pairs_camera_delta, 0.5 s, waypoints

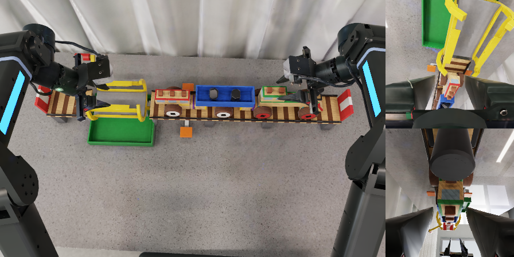R 231 -100 734, -68 22 70, -1 95 -30, 45. L -221 -81 715, 52 21 83, -17 -93 34, 46. Camera 845, -1 -33 -94

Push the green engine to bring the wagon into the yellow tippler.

R: position x=-4 y=+0 z=-5 rotation rx=-0.6 ry=-1.3 rz=+1.0 grip=+1 | L: position x=+1 y=-2 z=-5 rotation rx=+0.4 ry=+0.2 rz=-0.3 grip=+1
